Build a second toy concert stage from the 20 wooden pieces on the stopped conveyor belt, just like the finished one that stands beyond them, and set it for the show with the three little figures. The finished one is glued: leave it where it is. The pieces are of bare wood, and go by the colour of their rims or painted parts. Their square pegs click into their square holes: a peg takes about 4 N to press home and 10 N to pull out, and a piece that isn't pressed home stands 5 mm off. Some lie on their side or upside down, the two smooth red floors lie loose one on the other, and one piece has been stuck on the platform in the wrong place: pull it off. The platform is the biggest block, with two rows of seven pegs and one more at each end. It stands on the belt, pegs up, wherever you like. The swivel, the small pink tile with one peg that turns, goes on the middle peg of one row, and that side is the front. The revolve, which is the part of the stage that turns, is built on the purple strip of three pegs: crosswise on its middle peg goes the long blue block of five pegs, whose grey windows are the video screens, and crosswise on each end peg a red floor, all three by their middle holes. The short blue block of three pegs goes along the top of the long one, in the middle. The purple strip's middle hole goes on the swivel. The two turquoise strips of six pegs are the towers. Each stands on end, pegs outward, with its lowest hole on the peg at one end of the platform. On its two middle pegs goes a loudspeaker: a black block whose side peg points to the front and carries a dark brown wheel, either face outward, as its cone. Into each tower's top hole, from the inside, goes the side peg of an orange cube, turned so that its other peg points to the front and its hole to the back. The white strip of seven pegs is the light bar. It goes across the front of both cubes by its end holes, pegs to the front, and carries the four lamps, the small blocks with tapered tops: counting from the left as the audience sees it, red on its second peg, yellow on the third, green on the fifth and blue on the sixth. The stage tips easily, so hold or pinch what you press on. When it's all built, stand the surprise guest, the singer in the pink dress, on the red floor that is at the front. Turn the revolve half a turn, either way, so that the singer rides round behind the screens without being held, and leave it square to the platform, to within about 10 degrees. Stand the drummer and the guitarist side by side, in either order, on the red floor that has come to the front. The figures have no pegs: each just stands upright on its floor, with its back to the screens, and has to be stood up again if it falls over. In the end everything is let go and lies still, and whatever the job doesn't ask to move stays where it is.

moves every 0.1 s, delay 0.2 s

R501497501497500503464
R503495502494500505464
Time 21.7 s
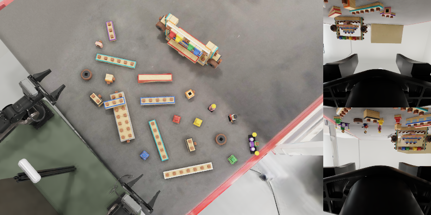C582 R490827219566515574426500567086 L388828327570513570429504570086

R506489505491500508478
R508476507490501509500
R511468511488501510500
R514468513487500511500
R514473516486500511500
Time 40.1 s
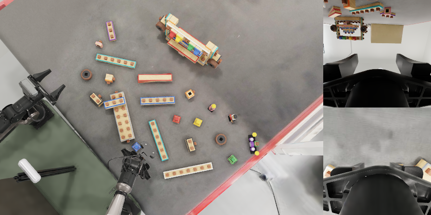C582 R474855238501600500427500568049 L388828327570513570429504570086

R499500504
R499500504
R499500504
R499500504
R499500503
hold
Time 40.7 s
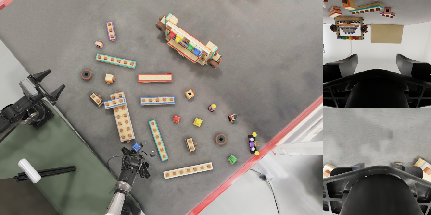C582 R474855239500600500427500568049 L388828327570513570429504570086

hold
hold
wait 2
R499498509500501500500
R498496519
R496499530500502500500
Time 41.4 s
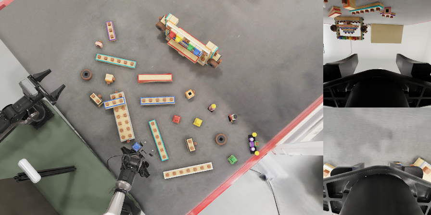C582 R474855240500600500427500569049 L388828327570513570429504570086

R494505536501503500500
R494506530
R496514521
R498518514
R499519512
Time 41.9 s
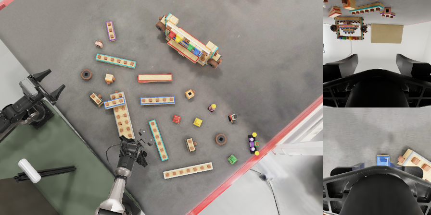C582 R471858251500600498429501571049 L388828327570513570429504570086

R500512507
R500511503
R500510500
R500511500
R501510500
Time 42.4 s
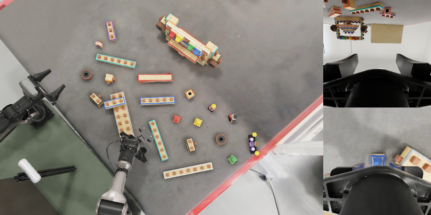C582 R470864254500600499430501571049 L388828327570513570429504570086

R501506500
R501505500
R501506499
R501507499
R501506499
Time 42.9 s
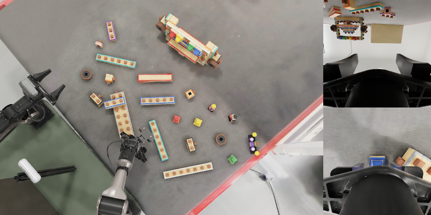C582 R470868255500600499430501571049 L388828327570513570429504570086

R501503499
hold
hold
hold
hold
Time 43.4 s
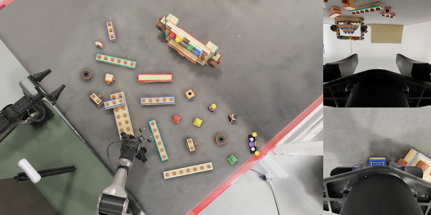C582 R470870254500600499430501571049 L388828327570513570429504570086

R501498500
R501497500
R501497501
R501497501
R500498501
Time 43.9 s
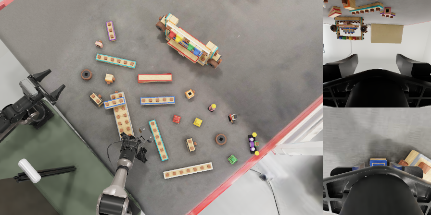C582 R470870254500600499430501571049 L388828327570513570429504570086

hold
hold
hold
hold
R500500500500500500468
R500500500500500500468
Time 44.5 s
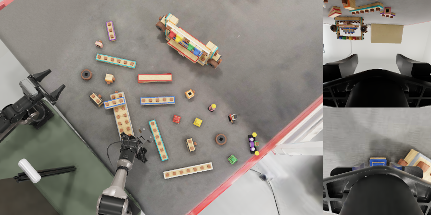C582 R470870254500600500430500571049 L388828327570513570429504570086

R500500500500500500481
R500500500500500500488
R500500500500500500488
R500500500500500500488
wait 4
R500493500
R501486500
R508477497500503500490
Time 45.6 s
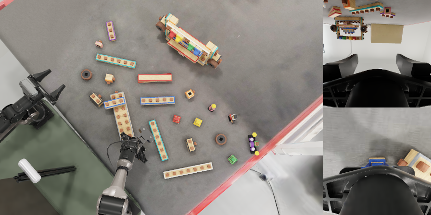C582 R470869254500600500429500571030 L388828327570513570429504570086

R515472495499505500490
R526474491499509500490
R534479487499511501490
R537483485499511500490
R538486483499511500490
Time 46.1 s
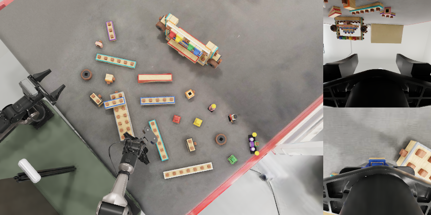C582 R477860253500600501436499577030 L388828327570513570429504570086

R537487481499512500490
R538488479499512500490
R537491476499513500490
R536494474499513501490
R534495473499513501490
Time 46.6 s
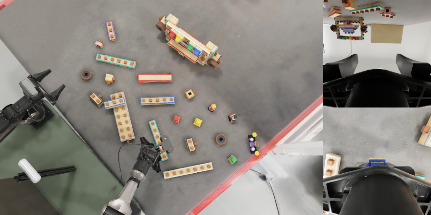C582 R492856245501600501451500587030 L388828327570513570429504570086

R533498471499512501490
R531500470500512500490
R528502471499511500490
R518503479499508501490
R514505482499506501490
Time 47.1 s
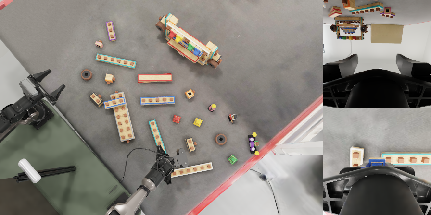C582 R505855234500600501469500595030 L388828327570513570429504570086

R512507483499505501490
R512508484499505501490
R511507486499505501490
R508506490499503501490
R505509493
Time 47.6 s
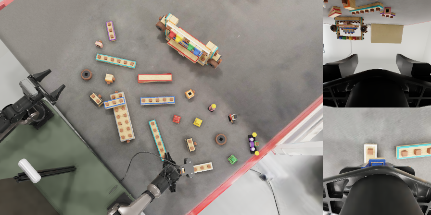C582 R510856227500600500478500598030 L388828327570513570429504570086

R504511494499501501490
R503513495
R503513495
R503513495499501501490
R503511495
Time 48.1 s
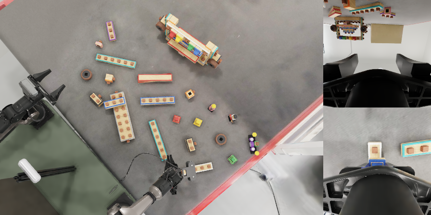C582 R511859226501600500480500598030 L388828327570513570429504570086

R503509497
R502507497
R501506498
R501505498
R501505498
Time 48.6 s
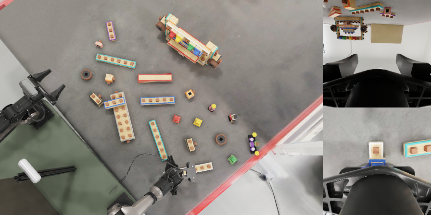C582 R511860225501600501481500598030 L388828327570513570429504570086

R501505498
R501504498
R501502499
hold
hold
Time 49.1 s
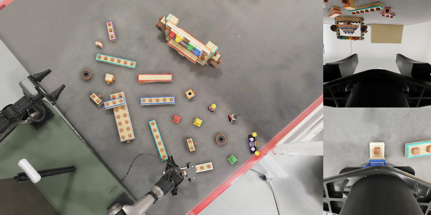C582 R512861224500600500481500598030 L388828327570513570429504570086

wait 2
R501501500
R501502500
R501503500
R501504500
R500504501
R499505501
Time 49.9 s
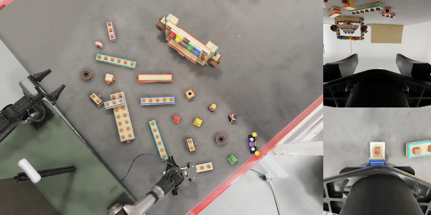C582 R512862225500600500481500598030 L388828327570513570429504570086

R499504501
R500504502
R501504503
R503504503
R503504504
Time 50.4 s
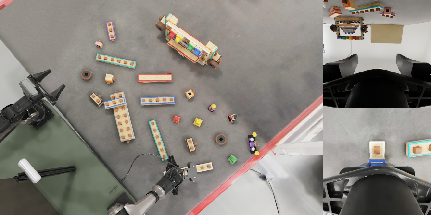C582 R513863225500600500481500598030 L388828327570513570429504570086

R504500505
R504499505
R504500504
R501500502
R499501501
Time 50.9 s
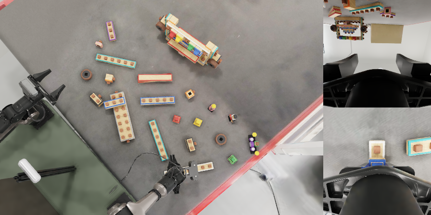C582 R514864226500600499481501598030 L388828327570513570429504570086

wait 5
R498503500
R496505498500500501490
R496506498
R495506497
R494505497499500502490
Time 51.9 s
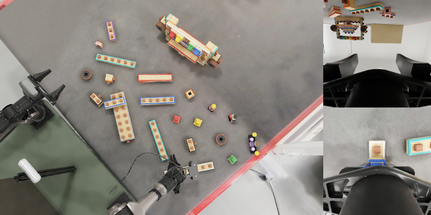C582 R514865226500600500481500598030 L388828327570513570429504570086

R493506496498500503490
R493506496498500503490
R492507495497500504490
R490508494497500504490
R488510493496500505490
R487512491496500506490
R487512491496500506490
R485514490495500507490
R483515489495500508490
R483516489495500508490
R500500500500500500490
hold
R498501499
R498500499
R498500499
R499499500
R500498500500500500490
R500498500
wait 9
R501498501
R501499501
hold
hold
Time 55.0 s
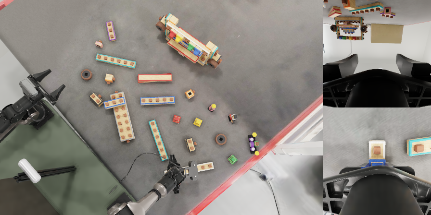C582 R514865226501600500481500598030 L388828327570513570429504570086

hold
R500499500500500500515
R500499500500500500515
R500500500500500500510
hold
R499493500
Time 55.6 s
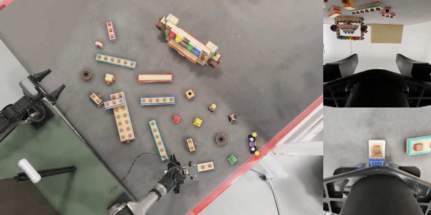C582 R514865226501600500481500598043 L388828327570513570429504570086

R499486499
R499474500
R499466500
R503465512501493499500
R506468525502486499500
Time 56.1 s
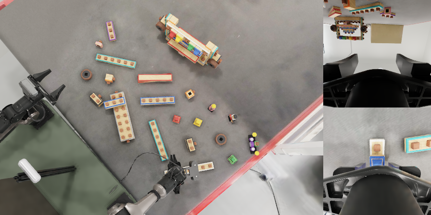C582 R515858226501600500481500598044 L388828327570513570429504570086

R509476535503481498500
R509484540502479498500
R505495528501485499500
R504497529501484499500
R504496534502482499500
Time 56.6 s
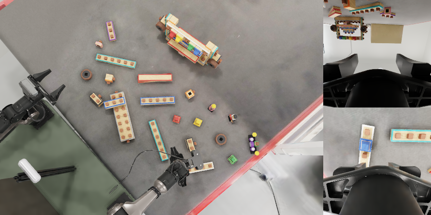C582 R519848238504600503460499592044 L388828327570513570429504570086

R504496527502486499500
R502497531502485498500
R502497536502483498500
R502497543503479497500
R500497545504479497500
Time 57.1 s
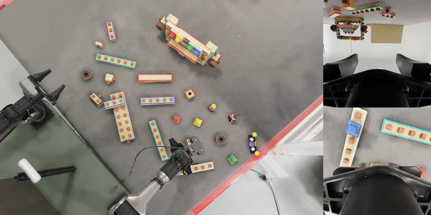C582 R521847249505600505441499581044 L388828327570513570429504570086

R499498532503485498500
R498498528503487498500
R497498526503488498500
R498498525503489498500
R498497523503490498500
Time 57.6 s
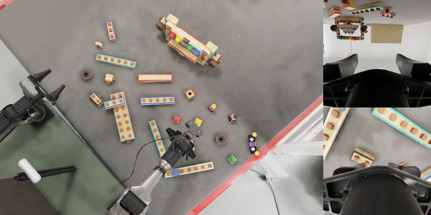C582 R522848263506599509424499565044 L388828327570513570429504570086

R498496517503493499500
R497496514503495499500
R497496513503495499500
R498496513504495499500
R498495514504495499500
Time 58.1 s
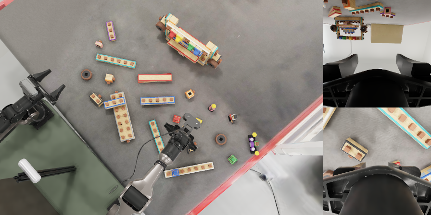C582 R521849269506599510418500557044 L388828327570513570429504570086

R498495514504495498500
R498494515504495498500
R498494513504496498500
R500493510504498499500
R500493508504499499500
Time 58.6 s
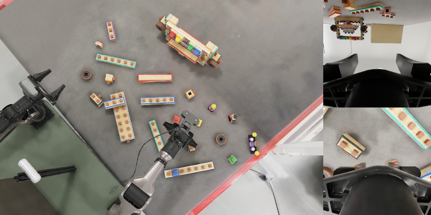C582 R520850272506599510414500552044 L388828327570513570429504570086

R500492507504500499500
R500492506504500499500
R500493506504500499500
R500493506503500499500
R501493505503500498500
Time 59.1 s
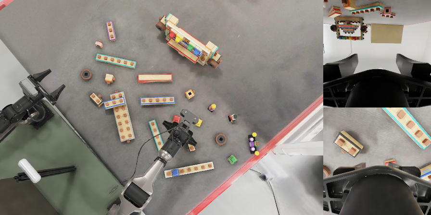C582 R520850273505599511414499551044 L388828327570513570429504570086

R501494503
R501496502
R500498500
hold
hold
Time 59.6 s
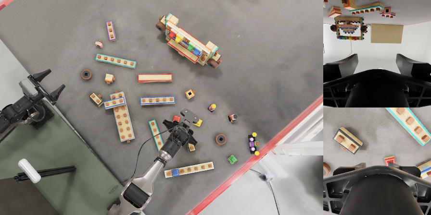C582 R521849274507599513414499551044 L388828327570513570429504570086

hold
hold
hold
hold
hold
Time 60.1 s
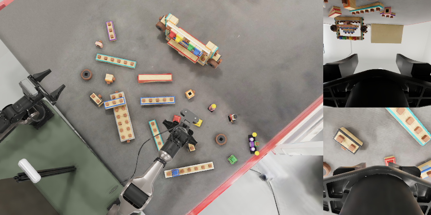C582 R520849274507599514414499551044 L388828327570513570429504570086

hold
R498500508500496500505
R496501516501492499505
R493509526501486498500
R491519533501483498500
R493520528501485499500
R495525523501489499500
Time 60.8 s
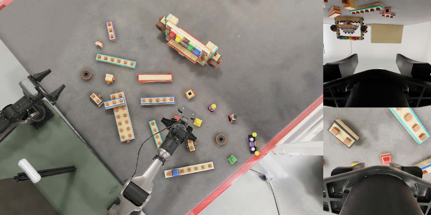C582 R518850280507599516409500541048 L388828327570513570429504570086

R496526518501492499500
R498526515501493499500
R498520510500495500500
R499519506499497500500
R500518504
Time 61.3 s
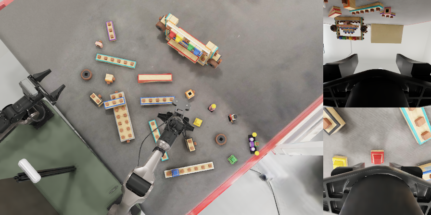C582 R516860287506598518405500530048 L388828327570513570429504570086

R500517503
R500515502
R501512501
R501511501
R501511501
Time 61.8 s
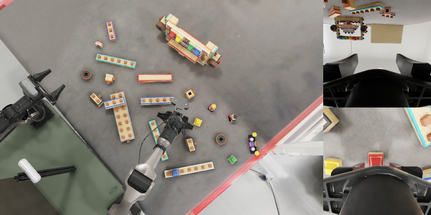C582 R516865289506598517404500529048 L388828327570513570429504570086

R500512501
R500512501
R500509500
R500506500
R500504500
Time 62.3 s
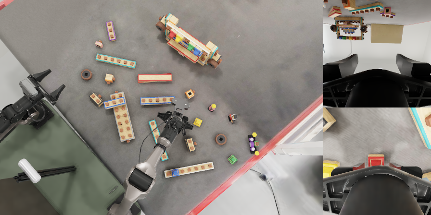C582 R516868289506598517404501530048 L388828327570513570429504570086

R500504500
R500504500
R500503500
R500503500
hold
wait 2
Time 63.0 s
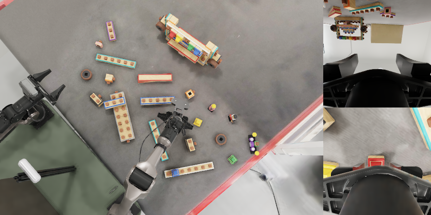C582 R516869289506598517404501528048 L388828327570513570429504570086

hold
hold
R500499500501500500469
R500499500501500500469
R500500500500500500483
R500499500500500500488
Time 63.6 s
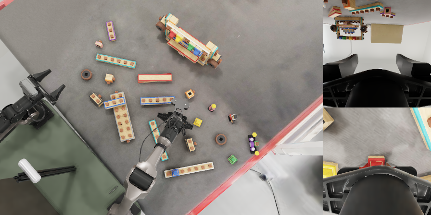C582 R516869289506598517404500528030 L388828327570513570429504570086

R500499499500500500488
R500500500500500500488
R500500500
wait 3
R500492499
R500485499
R506477493500504500490
R512469488500507500490
R522469480500514500490
R528474472500518500490
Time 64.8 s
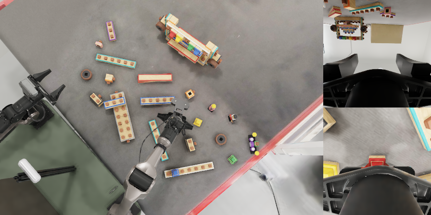C582 R517865288505598517405500530030 L388828327570513570429504570086

R524482476500515499490
R523486473500516499490
R523488469499517500490
R519490473499515500490
R521490470499516500490
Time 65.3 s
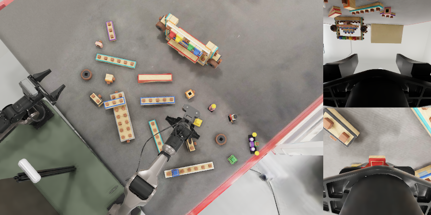C582 R526858278509598516414499550030 L388828327570513570429504570086

R522491466499518500490
R517493472498515500490
R518494469498516499490
R519495465499518499490
R516496471499514500490
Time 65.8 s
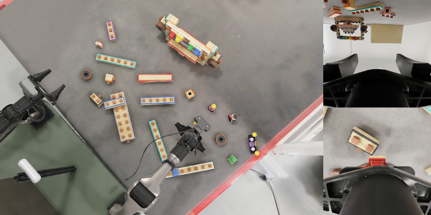C582 R533855268512598514427499568030 L388828327570513570429504570086

R518497469499516499490
R518497465499518499490
R514498471499514499490
R515500469499516498490
R516501465499517498490
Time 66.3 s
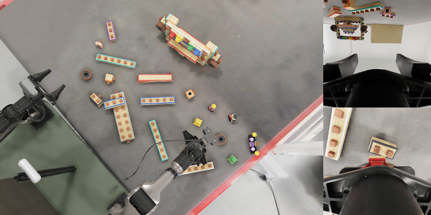C582 R539854255513599510445499584030 L388828327570513570429504570086

R513501472499514498490
R513503470499515499490
R512504470499515499490
R511504471499514499490
R509505474499512498490
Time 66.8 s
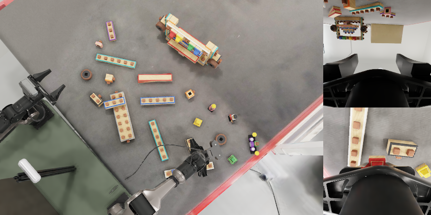C582 R542855244515599507463499593030 L388828327570513570429504570086

R508505478499510498490
R507505480499508499490
R506504484498506499490
R505505488498504499490
R504507492498503499490
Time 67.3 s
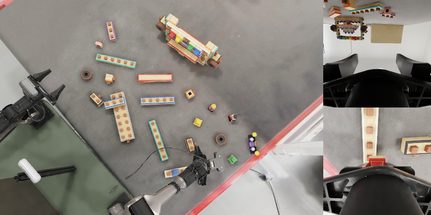C582 R544857236516599505477498597030 L388828327570513570429504570086

R504509493498502499490
R504510493
R504511492498502499490
R504510493
R504509494
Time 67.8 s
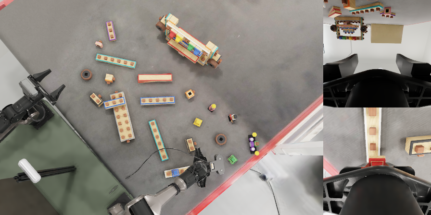C582 R544859234517598505480498598030 L388828327570513570429504570086

R503507495
R503506495
R503506495
R503506495
R503506495
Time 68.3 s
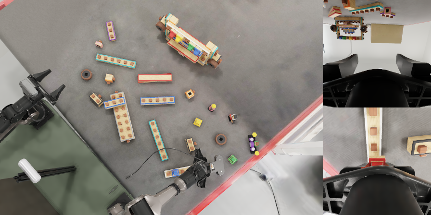C582 R545860234517598505481498598030 L388828327570513570429504570086

R502505496
R501503498
R501502499
hold
hold
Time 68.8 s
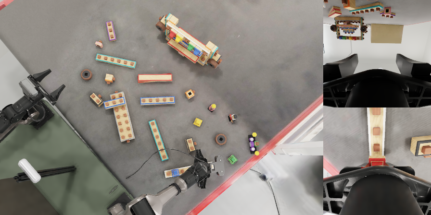C582 R545861233517598503481500598030 L388828327570513570429504570086

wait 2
R500501499
R500502498
R500503500
R498504501
R498505501
R497506501
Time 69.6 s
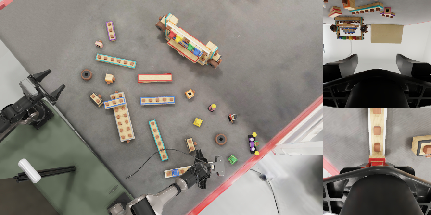C582 R546862232518598503481500598030 L388828327570513570429504570086

R498505501
R498506502
R498505502
R499505502
R500503503
